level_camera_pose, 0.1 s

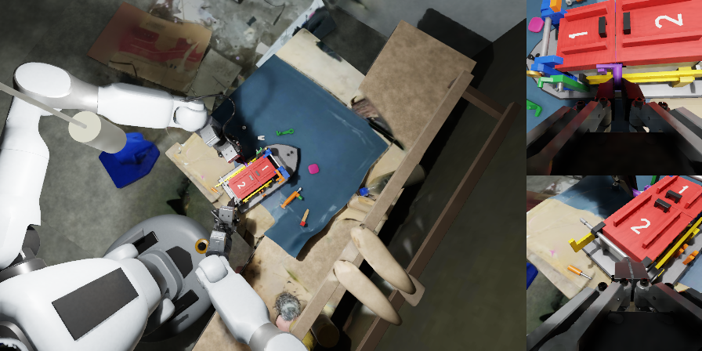R -110 1020 48, 13 63 77, 99 0 -16, 0. L -71 1023 189, 50 78 -39, -79 22 -57, 10. Camera 1087, 0 99 13, 100 0 0
R473755262513563577599500484000 L482756297550578461421522443010

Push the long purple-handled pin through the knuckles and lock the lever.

L482756297544579457420513442000
